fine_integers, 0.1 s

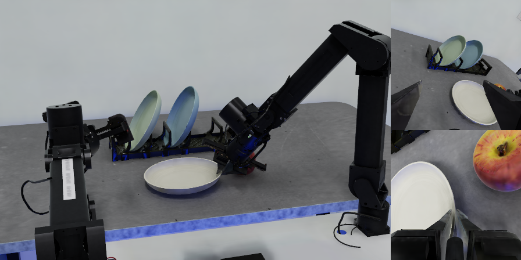R 292 -54 35, 57 28 -77, -17 -88 -45, 5. L 221 237 183, 91 -37 -16, -29 -88 39, 90. Camera -813 271 558, 92 -22 -34, -23 -97 0
29220,-5441,3535,-26007,4213,-7781,541,22125,23716,18332,20749,137,16288,9020

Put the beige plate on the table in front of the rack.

29126,-4894,3018,-25640,4274,-7754,0,22127,23716,18330,20752,136,16287,9020
